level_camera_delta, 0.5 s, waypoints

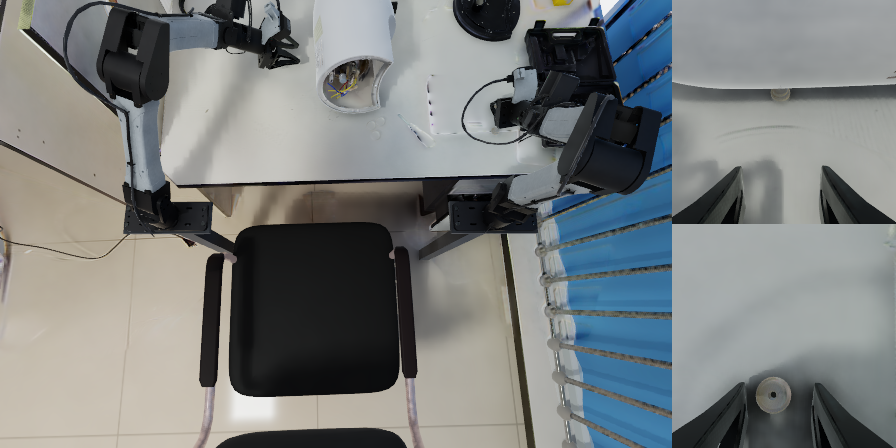R 431 866 510, -13 74 66, 98 0 18, 41. L -111 832 642, 86 50 8, 9 1 -100, 44. Camera 879, 0 98 22, 100 0 0

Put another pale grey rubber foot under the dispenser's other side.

R499504500499501500501 L500500500500500500501
